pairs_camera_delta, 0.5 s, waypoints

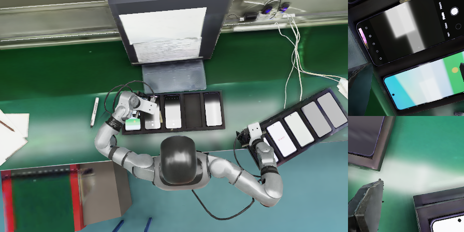R 328 64 1159, -20 -49 85, 95 -32 5, 79. L -141 -38 1170, 24 16 96, -30 95 -9, 80. Camera 1257, 0 -15 -99

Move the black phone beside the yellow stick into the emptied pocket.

R: position x=+88 y=+89 z=-17 rotation rx=-9.6 ry=+2.9 rz=-9.7 grip=+1 | L: position x=+69 y=-4 z=+18 rotation rx=+11.2 ry=-5.4 rz=+37.4
